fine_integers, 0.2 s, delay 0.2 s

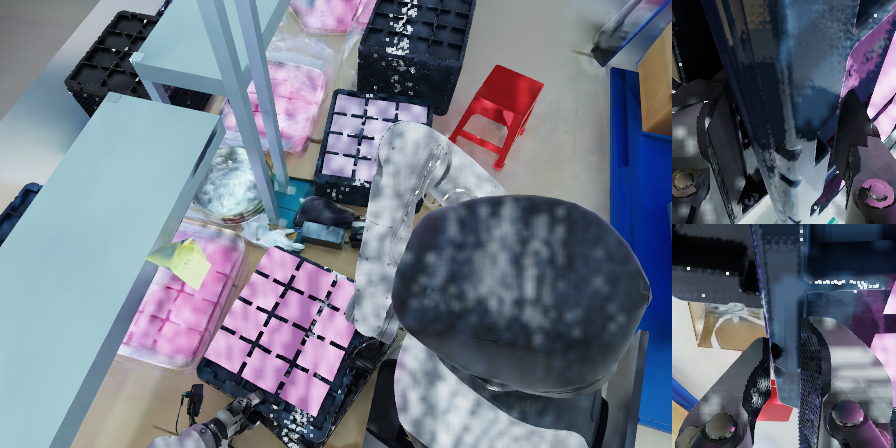R 204 -88 143, 0 -23 -97, 100 0 0, 12. L 371 215 129, -25 -68 -68, 1 -71 71, 35. Camera 185 172 1146, 20 -40 -89, -89 -45 0
20450,-8764,14311,20963,21011,-2394,1190,37082,21471,12855,23412,-1128,-3037,3478

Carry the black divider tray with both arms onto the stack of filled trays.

21979,-14737,15201,20879,21092,-2384,0,38560,15525,13890,23397,-1169,-3030,0
